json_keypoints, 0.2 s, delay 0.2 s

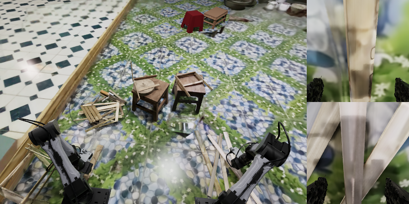R 300 -582 -218, 4 -1 -100, 48 -87 3, 64. L 173 462 -219, 2 2 -100, -13 -99 -2, 77. Camera -87 15 843, 65 2 -76, 8 -100 3
{"right": {"points": [295.1, -580.1, -97.9, 279.6, -545.1, -219.1, 320.2, -618.6, -216.4]}, "left": {"points": [171.0, 459.9, -98.7, 167.0, 413.9, -219.5, 179.2, 509.7, -217.8]}}

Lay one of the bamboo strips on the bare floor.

{"right": {"points": [292.9, -579.2, -97.9, 276.3, -543.1, -218.5, 316.4, -615.7, -217.2]}, "left": {"points": [169.2, 458.9, -98.7, 163.6, 411.9, -218.9, 175.8, 506.8, -218.4]}}
